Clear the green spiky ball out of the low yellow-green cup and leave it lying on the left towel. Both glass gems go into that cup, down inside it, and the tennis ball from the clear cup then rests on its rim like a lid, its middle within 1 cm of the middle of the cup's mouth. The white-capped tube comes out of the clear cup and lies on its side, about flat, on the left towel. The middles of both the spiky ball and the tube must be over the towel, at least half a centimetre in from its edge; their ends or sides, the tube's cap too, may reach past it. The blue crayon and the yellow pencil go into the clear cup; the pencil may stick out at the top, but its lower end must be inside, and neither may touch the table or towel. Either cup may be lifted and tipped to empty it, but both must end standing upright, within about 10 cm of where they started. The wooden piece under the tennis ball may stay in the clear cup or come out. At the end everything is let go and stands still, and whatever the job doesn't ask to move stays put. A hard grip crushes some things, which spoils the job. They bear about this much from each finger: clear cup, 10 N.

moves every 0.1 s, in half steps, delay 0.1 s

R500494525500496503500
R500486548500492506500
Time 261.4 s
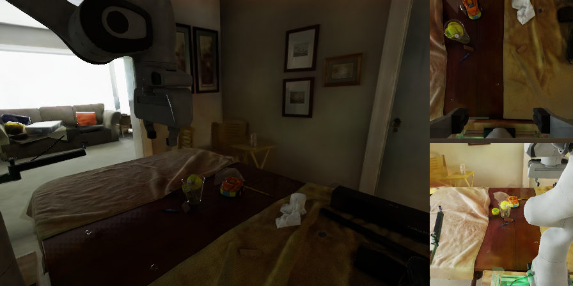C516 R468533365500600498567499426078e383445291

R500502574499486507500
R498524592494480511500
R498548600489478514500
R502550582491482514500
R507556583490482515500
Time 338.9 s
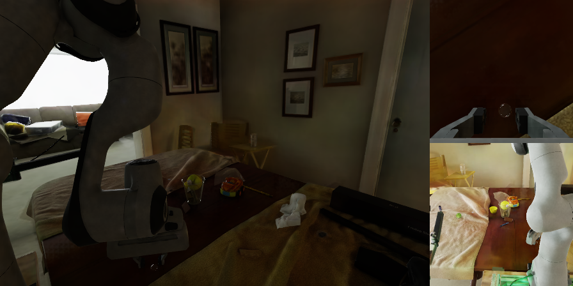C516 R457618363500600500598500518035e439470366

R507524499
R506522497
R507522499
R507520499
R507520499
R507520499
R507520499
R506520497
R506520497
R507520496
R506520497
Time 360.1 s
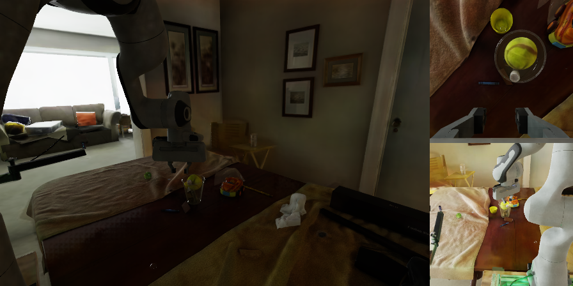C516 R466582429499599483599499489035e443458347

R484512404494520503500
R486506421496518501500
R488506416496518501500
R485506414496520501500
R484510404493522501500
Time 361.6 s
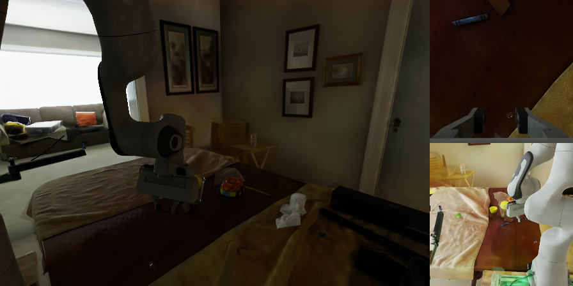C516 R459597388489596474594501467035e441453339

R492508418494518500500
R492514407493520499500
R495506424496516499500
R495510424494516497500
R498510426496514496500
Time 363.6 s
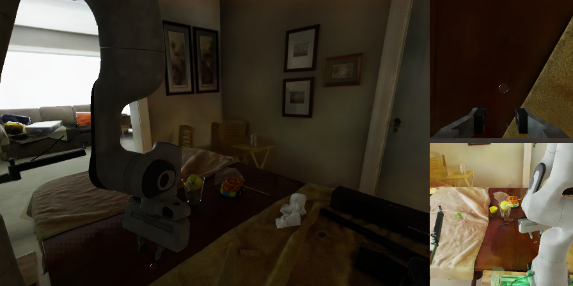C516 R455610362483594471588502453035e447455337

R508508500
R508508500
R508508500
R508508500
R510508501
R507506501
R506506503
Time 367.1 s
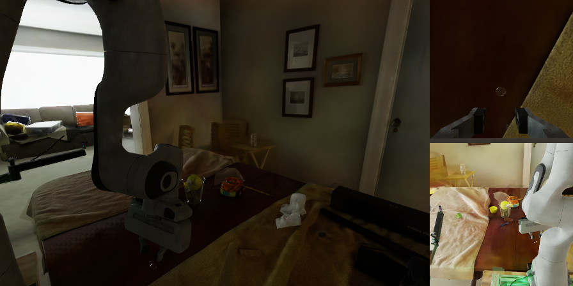C516 R457611362484594469588499452035e449457339

R500534503
R499534504
R500530506
R500528506
R500522506
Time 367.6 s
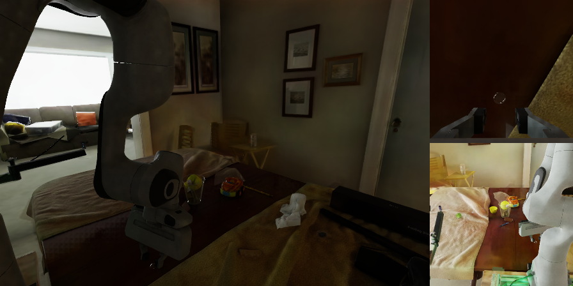C516 R457616361484593468588499452035e452461342

R500520506
R500520506
R500520506
R499516507
R499512507
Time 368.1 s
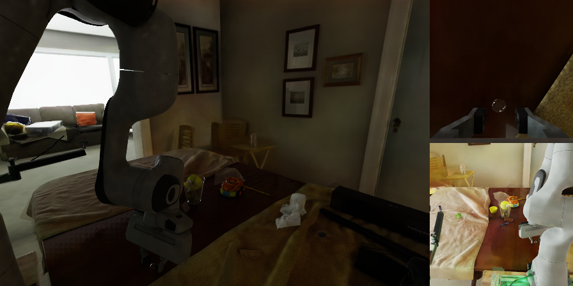C516 R457619361483593468588499452035e454463343

R499508507
R501504507
R500502506
R501502504
hold
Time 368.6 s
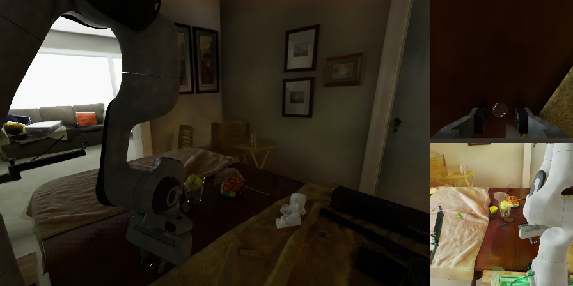C516 R457620362483594469588500452035e454464344

hold
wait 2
R499502501503500500495
R499502501501500501495
R497500500500500500494
R499500499500500500494
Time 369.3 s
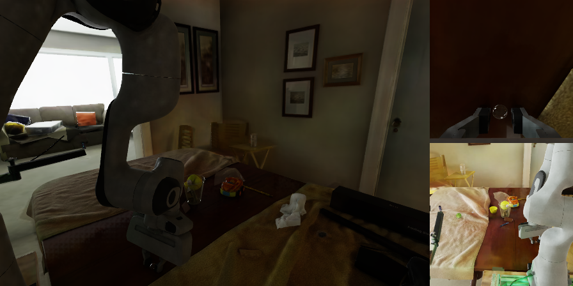C516 R457620362483594470588500452029e455465344

R500500500500500500494
R500500500500500500494
R500498500500500500494
R500498500500500500494
R500498500500500500495
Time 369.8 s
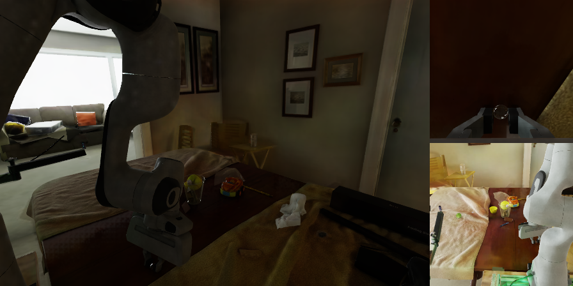C516 R457620362483594470588500452017e455465344

R500498500500500500495
R500474508501500499507
R501448516
R505418551504498499500
R511388576506498497500
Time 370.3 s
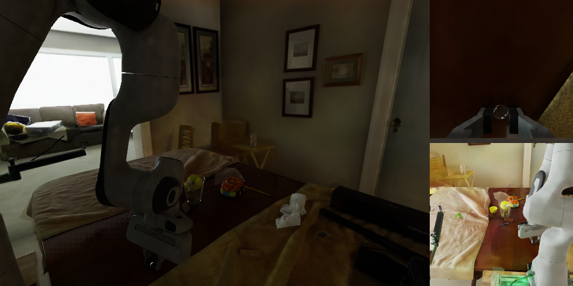C516 R456619365484594471588500452017e452462343

R516368599507496496500
R519360605507494493500
R518360603506494494500
R515366601507494496500
R512374600507494499500
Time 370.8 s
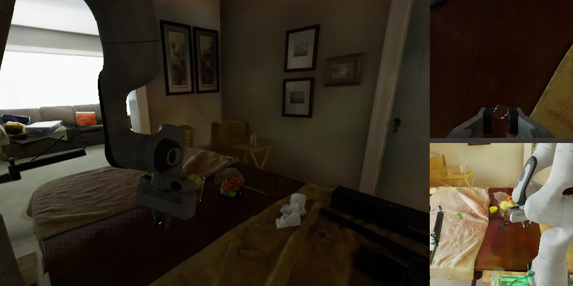C516 R460598387489597476589499454017e442453339

R512380600508492500500
R511402593507494501500
R508420585506494503500
R505436579504496504500
R498456555503496506500
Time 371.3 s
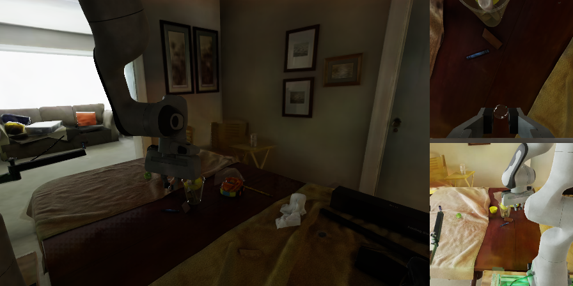C516 R463581407494598481590497457017e435449338

R497470562503496506500
R494480571504496507500
R495488586503496509500
R494494574501498507500
R498500578501498507500
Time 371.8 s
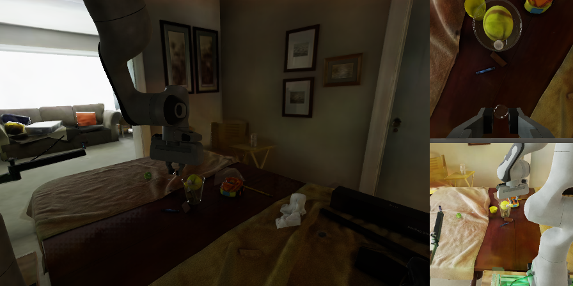C516 R465576420496599485591498459017e436451341

R502502582
R508502591500498503500
R508502574
R508502579500496500500
R508502582501496501500
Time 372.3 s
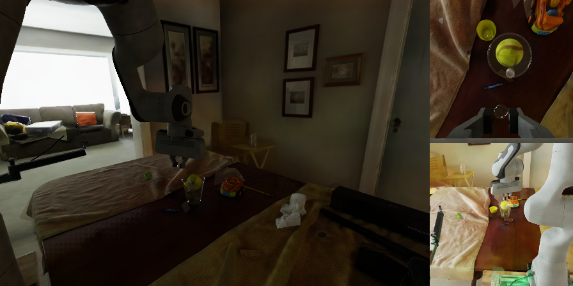C516 R466577434495599488592500460017e441457348

R509500592503496500500
R507498575
R508498579500496500500
R509498584500496500500
R509496595501496499500
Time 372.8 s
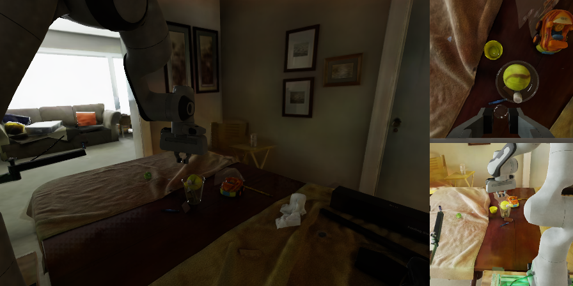C516 R467577449496600491592500462017e445464355

R508496579
R508506582503496500500
R508516585
R509522592504496499500
R507518572
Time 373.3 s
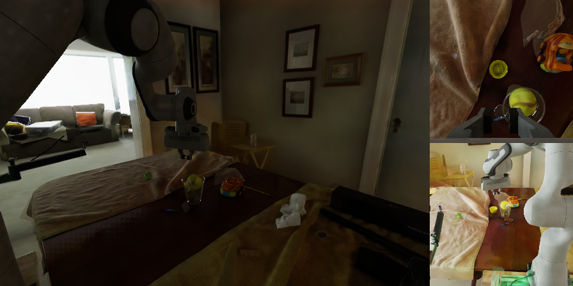C516 R469579462498600494593500463017e446472362

R505536559503496500500
R504554547503494500500
R504552535504496499500
R503564528506496500500
R500572523507496499500
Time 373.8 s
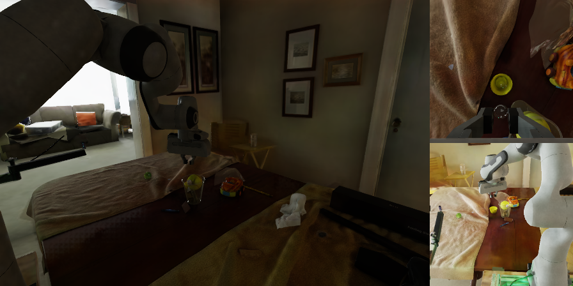C516 R470591470499600496594499465017e448483369

R500562517507496499500
R498558516506496500500
R500548514506496500500
R501536516
R501528516
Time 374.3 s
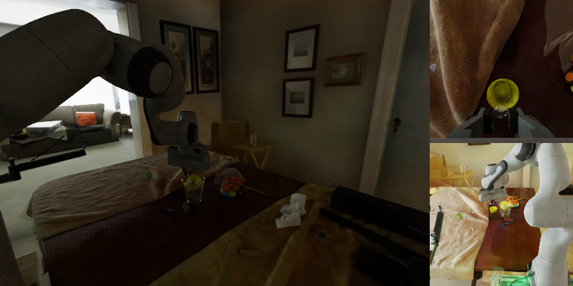C516 R470605471500600498594500467017e450491373

R501514516
R501508516
R501504516
R501502516
R501498516
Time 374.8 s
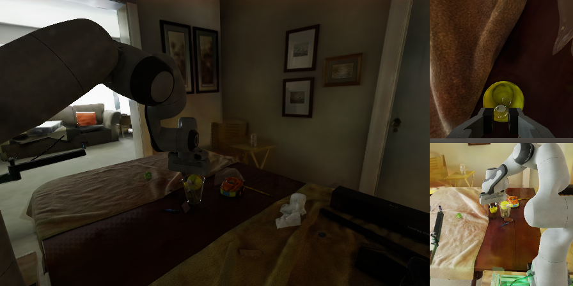C516 R470610471500600498594500467017e450495374

R501498516
R501498516
R501500516
R503502514
R503498514
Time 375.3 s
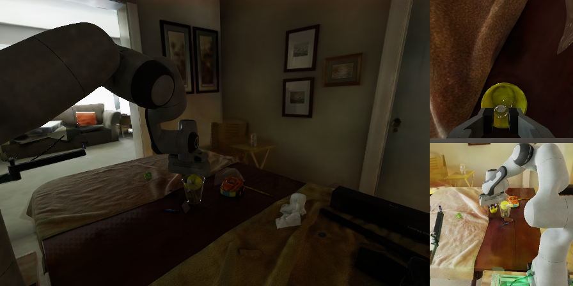C516 R470613471500600498594500467017e450496375

R503494514
R503490514
R501490513
R503490511
R500492508
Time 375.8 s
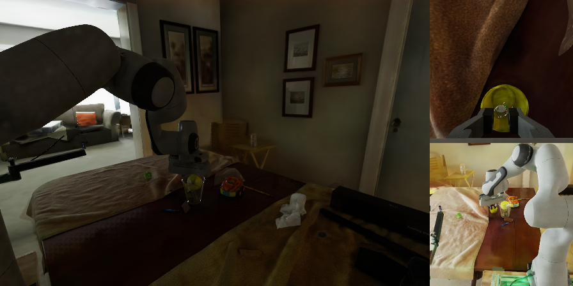C516 R470613472500600499594500467017e450497375

R500492506
R499494504
R499494504
R499494504
R499492504
R499494504
R499494501
R499496501
R499496499
R499496499
R499496499
R499496499
R499496499
R499496499
R499496499
R499496499
R499496499
R499496499
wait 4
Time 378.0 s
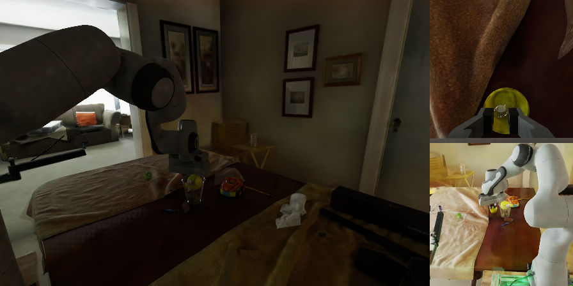C516 R470612473500600500595500467017e450497375

hold
hold
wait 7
R499500499500500500514
R499500499500500500514
R499500499500500500510
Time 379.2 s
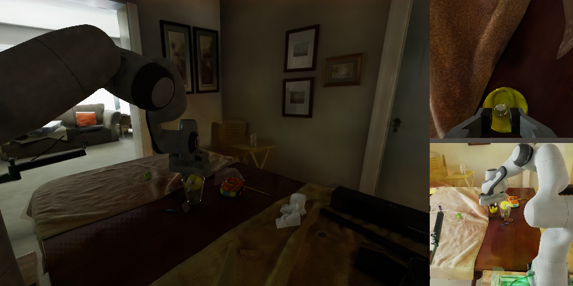C516 R470612473500600500595500468032e450497375

hold
hold
hold
hold
hold
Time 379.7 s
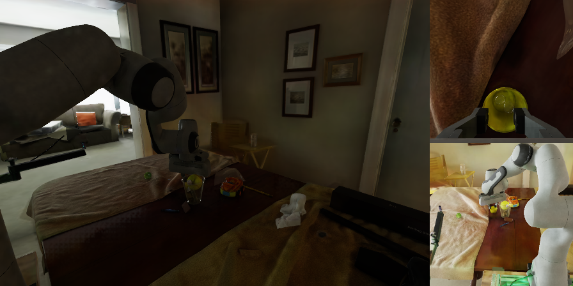C516 R470612473500600500595500468030e450496375

R501472493500490497500
R503444486500482497500
R507430473499468493533
R510424462497458491533
R513430451497450489520
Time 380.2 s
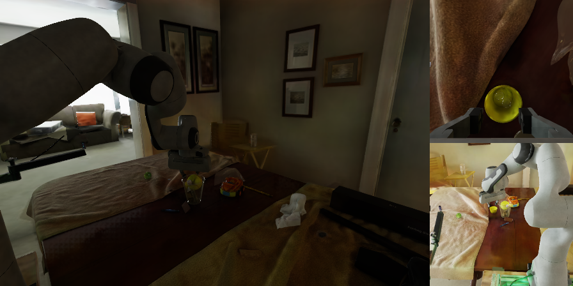C516 R471606472501600500597499477053e450493373

R512438446499448490500
R512448444499446490500
R512452444500446489500
R512456444503446489500
R512458444504446490500
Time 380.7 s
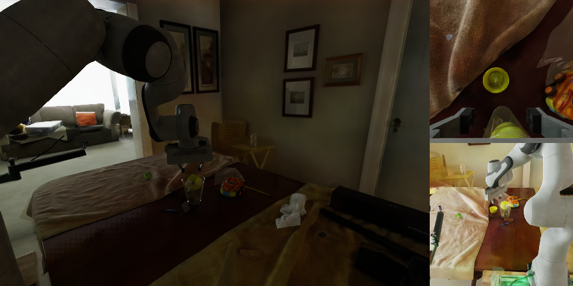C516 R474593463508600500599492514061e451480365

R510458442504446490500
R513460442507446490500
R513464445507448490500
R512472449506454492500
R507478456504462493500
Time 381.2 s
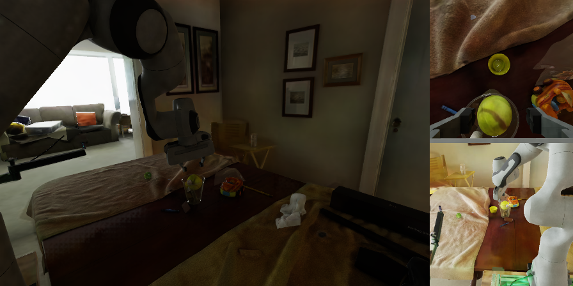C516 R477587454512599505588487546061e452471357

R503486472506474494500
R500498483506482497500
R499508490506488497500
R499514493506490497500
R503518494506490497500
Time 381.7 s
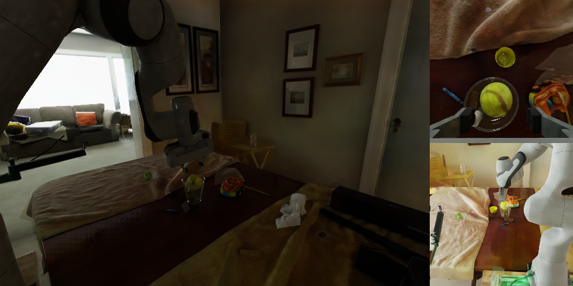C516 R477586449513599508581485556061e452468353

R506520494504490499500
R507520496504492499500
R508516500504494499500
R507514504504496499500
R506512506
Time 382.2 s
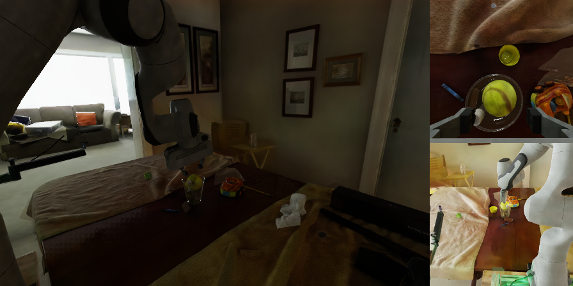C516 R477588448514599508579484559061e452468352

R506510506
R504510507
R504510507
R506510506
R506510506
R506510506
R507510507
R507510507
R504510507
R503510506
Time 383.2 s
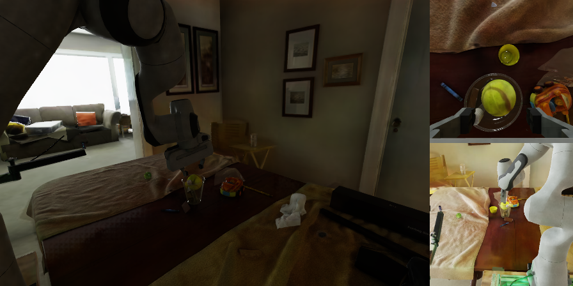C516 R478588448514599509578484560061e452468352

R501510507
R501510507
R503510506
R503510506
R503510506
R504510507
R504510507
R501510507
R501510507
R501510507
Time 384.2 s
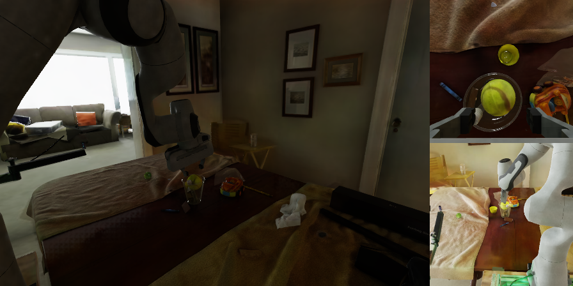C516 R478588448514599509578483560061e453468352

R501510507
R501510507
R501510507
R501508507
R501506507
R503502506
R503500506
R503498506
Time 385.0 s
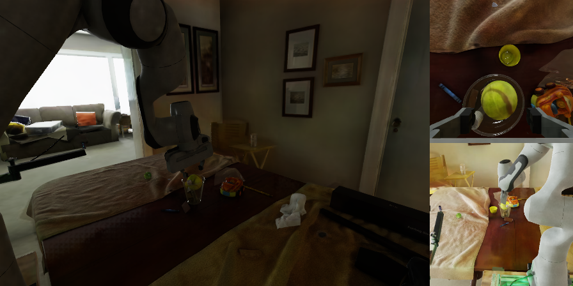C516 R478589448513599510578483560061e453469353

R504498504
R504498504
R504498504
R504498504
R504498504
R503510506500504500500
R500522506499506501500
R500530506499506501500
R497530506499506501500
R496526507
R497520508
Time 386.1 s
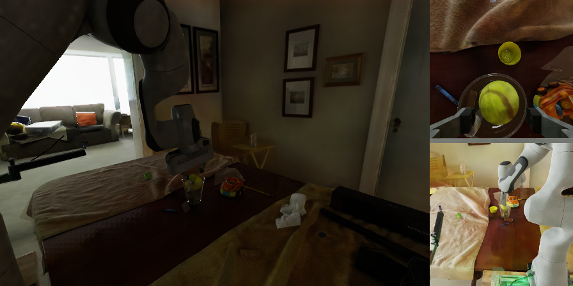C516 R478593448513599509580484558061e455471354

R499516507
R499514507
R499514504
R497516506
R497510506
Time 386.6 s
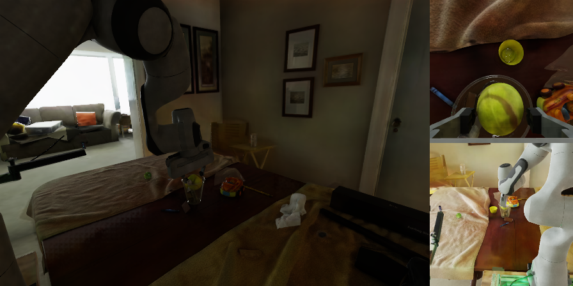C516 R478596448513599509580484558061e455473355

R497506506
R497502506
R497502503
R497502503
R497502503
hold
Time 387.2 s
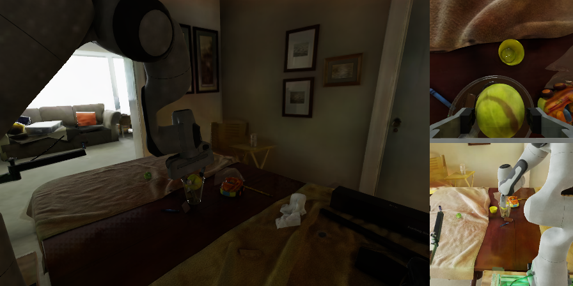C516 R478597449513599509580484558061e455474356

hold
hold
hold
hold
hold
hold
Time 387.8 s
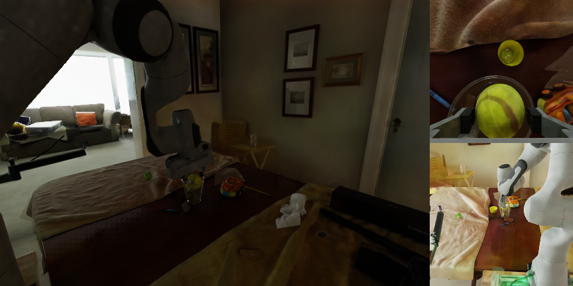C516 R478597449513599509580484558061e455474356

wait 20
R499500499499500501495
R499500499499500501495
R499500499499500501494
R499500499499500501494
R500500500499500501495
R500500500499500501495
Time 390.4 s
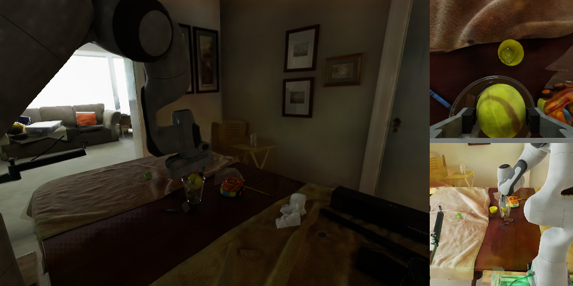C516 R478597449513599509580484558058e455474356

R500488500499500501507
R500476500
R500444500
R500410500
R497380514
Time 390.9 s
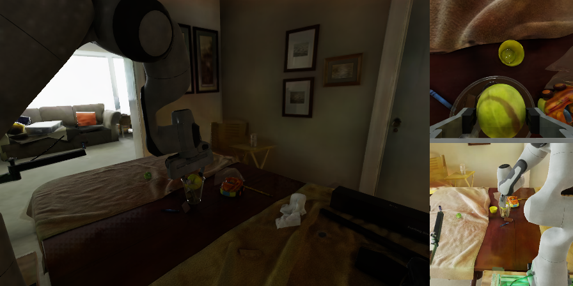C516 R477596449512599509580485557058e454473356

R497356528
R491380551
R485412571
R481448586
R487470569
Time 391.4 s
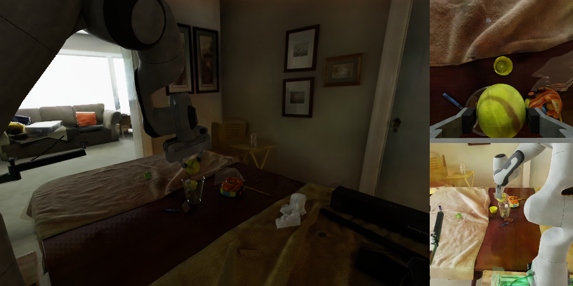C516 R474581457514599508580484558058e452470355

R488506568
R494534565
R498550566
R501562561
R505562551
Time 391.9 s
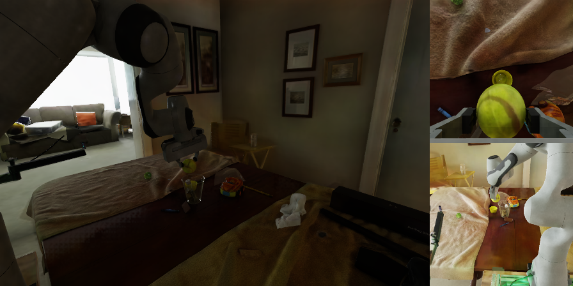C516 R470589466512599507580486559058e451477362

R511552542
R514538537506500497500
R518514533507500496500
R518502530507500496500
R518496527507500496500
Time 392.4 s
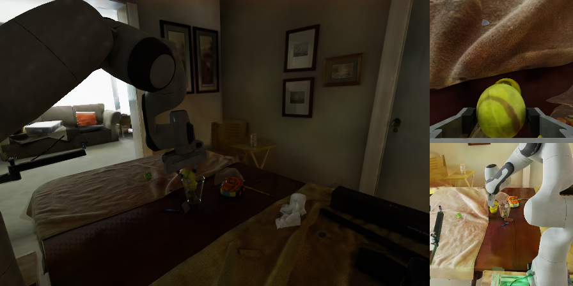C516 R469602469510599506580488559058e453486368

R517494526507500496500
R515494524507500496500
R515492524507500496500
R514498523507500496500
R514502523507500496500
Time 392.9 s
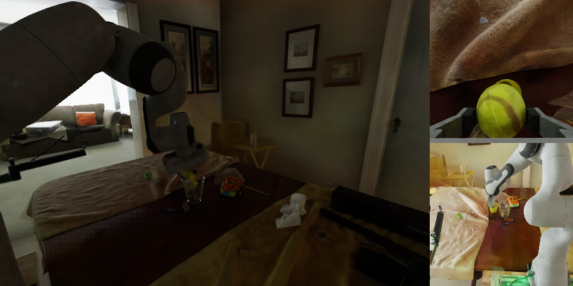C516 R469603469511599506580487559058e453487369

R515508521507500496500
R515514521506502497500
R515512521506502497500
R515512521506500497500
R515512521506500497500
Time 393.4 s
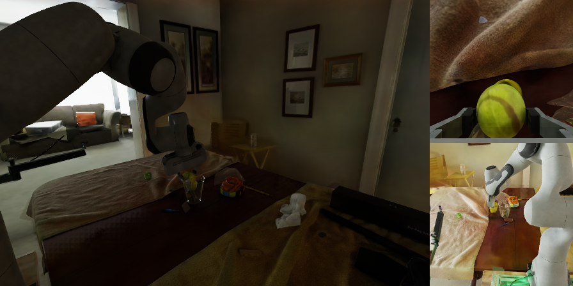C516 R469603469512599507580487559058e452488369

R515512521506500497500
R514512520507500499500
R514512520507500499500
R514512520506502500500
R514512520
R514512520
R514510520
R514510520
R514510520
R514510520
R513510518
R513510518
R513510518
R513510518
R513510518
R513510518
R513510518
R511510517
R511510517
R511510517
R511510517
R511510517
R511510517
R511510517
R511510517
R511510517
R511510517
R511510517
R511510517
R511510517
R511510517
R511510517
R511510517
R511510517
R511510517
R511510517
R511510517
R511510517
R513510516
R511510517
R513510516
R513510516
R513510516
R513510516
R513510516
R513510516
R513510516
R513510516
R513510516
R513510516
R513510516
R513510516
R513510516
R513510516
R513508516
R513508516
R513510516
R513510516
R513508516
R513510516
R513510516
R513508516
R513510516
R513510516
R513508516
R513508516
R513506516
R513506516
R513506516
R513508516
R513510516
R513514516
R513516516
R513516516
R513516516
R513516516
R513516516
R513516516
R513516516
R513516516
R513516516
R513516516
R513516516
R513516516
R513516516
R513516516
R513516516
R513516516
R513516516
R513516516
R513516516
R513516516
R513516516
R513516516
R513516516
R513516516
R513516516
R513516516
R513516516
R513516516
R513516516
R513516516
R513516516
R513516516
R513516516
R513516516
R513516516
R513516516
R513516516
R513516516
R513516516
R513516516
R513516516
R513516516
R513516516
R513516516
R513516516
R513516516
R513516516
R513516516
R513516516
R513516516
R513516516
R513516516
R513516516
R513516516
R513516516
R513516516
R513516516
R513516516
R513516516
R507504510
R503492503
R506488506
R508486509
R510486513
R513488516
R513488516
R513488516
R513488516
R513488516
R513488516
R513488516
R513488516
R513488516
R513488516
R513488516
R513488516
R513488516
R513488516
R513488516
R513488516
R513488516
R513488516
R513488516
R513488516
R513488516
R513488516
R513488516
R513488516
R511490514
R510490513
R506490509
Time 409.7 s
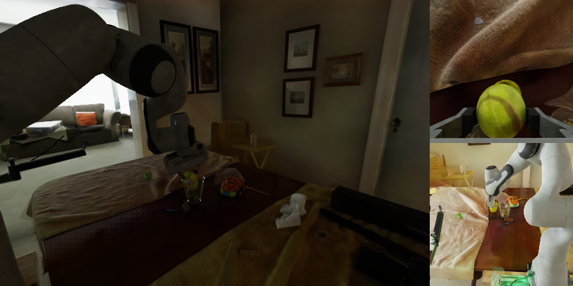C516 R471603471512599508580485558058e453489369

R503490506
R501490504
R501490504
R501490504
R501490504
R500490503
R501492501
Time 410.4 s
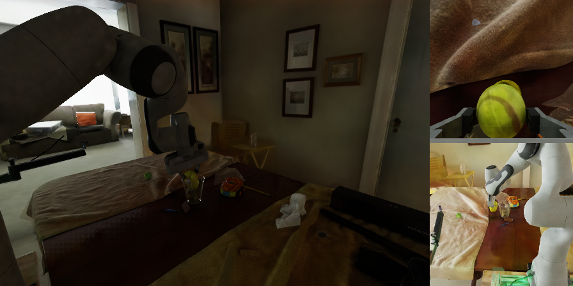C516 R471603472512599509581485557058e453489370

R500494500
R499494499
R499494499
R499494499
R501486501
R504478504
R507480510
R508484511
R508490511
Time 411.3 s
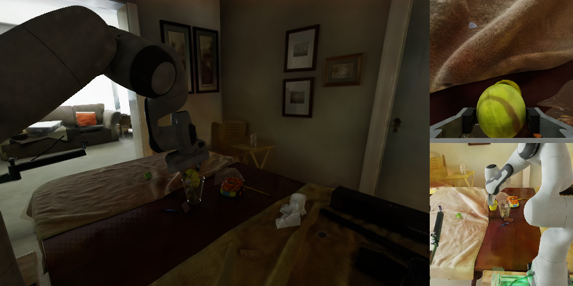C516 R473601474513599511580483557058e453489370

R508494511
R504500510
R500502508
R496502504
R494502503
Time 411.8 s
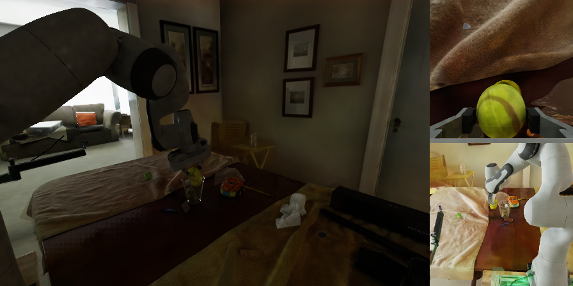C516 R475600475514598511580483557058e453490370

R493500501
R493498501
R492498500
R492498500
R494498500
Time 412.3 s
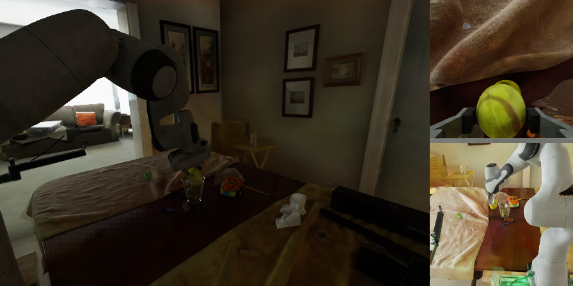C516 R475600475513599510580483557058e453490370

R494498500
R496498499
R496500499
R496500499
R496500499
R496500499
R496500499
R496498501
R496498501
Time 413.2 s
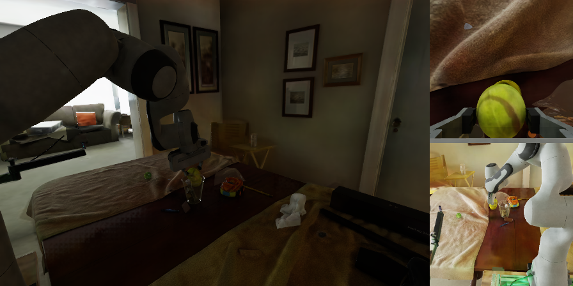C516 R474600475512599509580485558058e453490370

hold
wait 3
R493504487
R487506476
R487506476
R485508470
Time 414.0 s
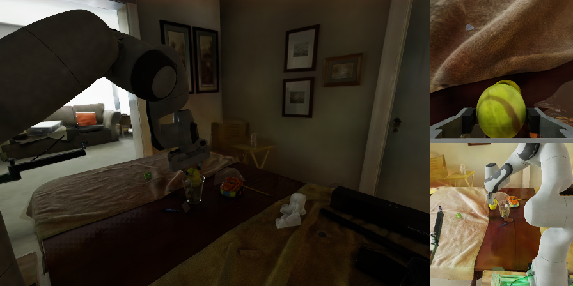C516 R473601475512599508580486558058e453491370

R486508469
R490510473
R495510475
R500504480499502499500
R503502486493502501500
